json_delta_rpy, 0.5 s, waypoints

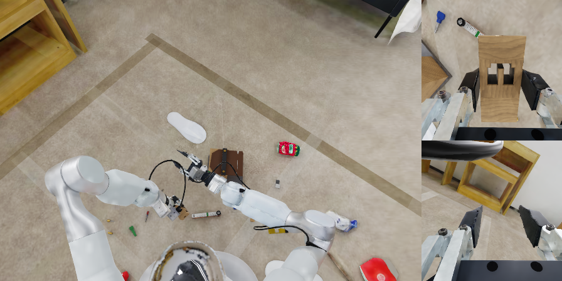R 541 95 398, 57 82 5, 71 -53 46, 45. L 351 86 194, -2 -38 -92, -62 73 -29, 44. Camera 80 -30 1531, 43 -2 -90, -1 -100 2

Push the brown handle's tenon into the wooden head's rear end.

{"right": {"position": {"x": -81.2, "y": -11.1, "z": -110.5}, "rotation": {"roll": -26.0, "pitch": -3.2, "yaw": 23.0}, "grip": 0.49}, "left": {"position": {"x": -39.1, "y": -3.0, "z": 53.0}, "rotation": {"roll": -4.8, "pitch": -7.8, "yaw": -31.8}, "grip": 0.00}}
